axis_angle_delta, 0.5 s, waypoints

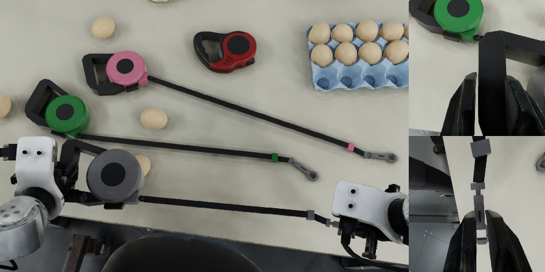R 196 -219 77, -1 32 -95, 98 -17 -7, 9. L 226 240 82, 69 7 -72, 10 -99 1, 22. Camera 92 -5 685, 34 5 -94, 15 -99 0

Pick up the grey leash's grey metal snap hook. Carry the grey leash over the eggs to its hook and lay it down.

right position: 0.3 2.7 -0.1; rotation: -0.80 0.48 0.36 0.6; gripper: 0.0
left position: 0.9 -7.1 0.1; rotation: -0.46 -0.05 -0.89 8.0; gripper: 0.0
